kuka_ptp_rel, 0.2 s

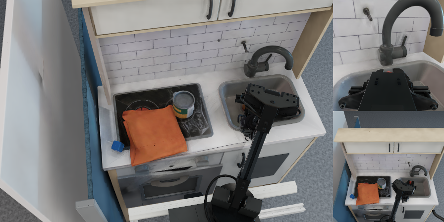R joints -33 27 50 -10 -66 4, 318 -178 27, 90 -39 -19, -40 -92 1, 16. Camera -186 214 886, 50 -13 -86, -24 -97 0

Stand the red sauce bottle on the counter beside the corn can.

PTP_REL {A1 0.58, A2 -6.82, A3 0.96, A4 -0.64, A5 6.30, A6 1.01}
GRIP(9.0)
